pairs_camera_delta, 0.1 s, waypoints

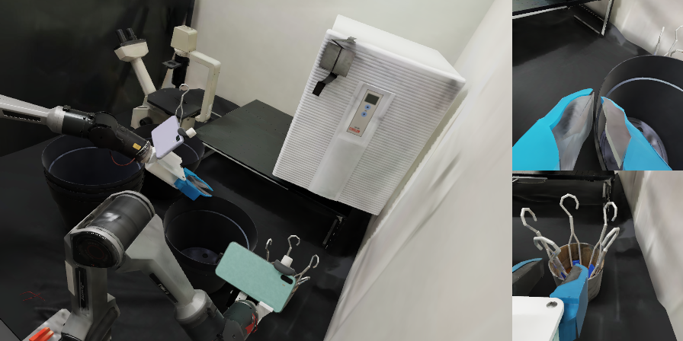R 32 269 836, 36 -6 93, 85 43 -31, 42. L -129 64 934, 70 49 52, 31 45 -84, 1. Camera 775, 28 -79 -55

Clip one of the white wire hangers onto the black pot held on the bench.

R: position x=+5 y=-5 z=+1 rotation rx=+0.3 ry=+0.6 rz=-0.3 grip=-1 | L: position x=+1 y=+0 z=-1 rotation rx=+0.5 ry=+0.3 rz=-0.2 grip=-1
